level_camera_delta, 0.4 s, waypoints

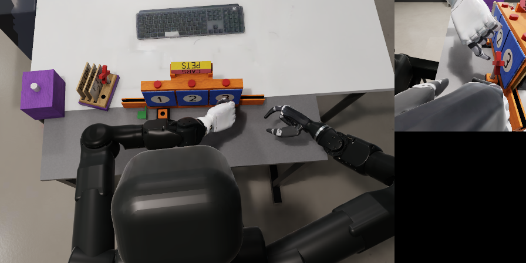R 198 979 338, -89 45 -9, -10 0 100, 34, tips -22 88 168, -23 141 175, -27 102 120, -46 104 116, -64 103 111. L 59 1028 396, -5 78 62, 100 0 7, 42, tips -6 86 166, -5 146 176, 7 100 122, 26 105 118, 44 108 116. Camera 1146, -2 95 31, 100 2 0

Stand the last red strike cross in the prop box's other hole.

R499498501500500500504t500501500i500499500r500500500l500500500 L517506502501506500506t500501500i500500500m500500500
